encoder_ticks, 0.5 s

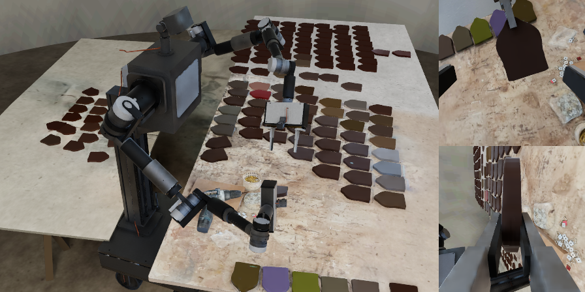R joints 146 -81 -52 -55 45 135 -8, 552 -333 226, -9 91 -40, 15 -38 -91, 11. L joints -27 105 20 -56 -139 49 43, 546 -199 343, 11 -59 -80, -96 14 -23, 82. Camera 792 -1535 1267, -28 77 -56, 94 34 0
3708,1126,1452,1423,2560,3583,1958,11,1737,3240,2273,1408,466,2607,2542,82

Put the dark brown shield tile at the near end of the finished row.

3537,1423,1451,1600,2586,3616,1693,0,1737,3240,2273,1408,466,2607,2542,82
